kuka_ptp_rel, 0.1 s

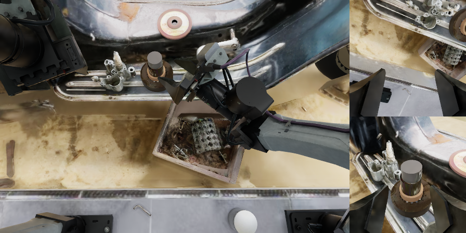R joints 45 117 59 64 -7 3, 382 79 111, 61 79 10, 79 -61 -3, 62. L joints -12 91 108 -82 -10 -32, 312 283 213, 43 9 -90, 35 -93 8, 75. Camera 119 76 552, 31 -1 -95, -1 -100 1

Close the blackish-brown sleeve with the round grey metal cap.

R: PTP_REL {A1 -0.11, A2 -0.63, A3 -0.50, A4 -0.17, A5 -0.19, A6 0.02}
R: GRIP(61.4)
L: GRIP(75.5)
